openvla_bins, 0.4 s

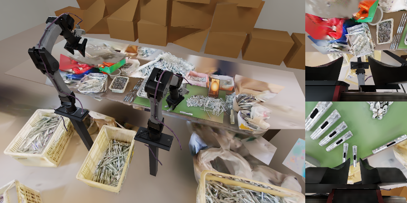R 138 40 1113, 20 59 78, 61 55 -57, 32. L -519 -337 1105, 14 32 94, 94 24 -23, 87. Camera 839, 0 -71 -71

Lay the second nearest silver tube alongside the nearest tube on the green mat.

129 120 124 136 131 125 0 128 128 128 128 128 128 255
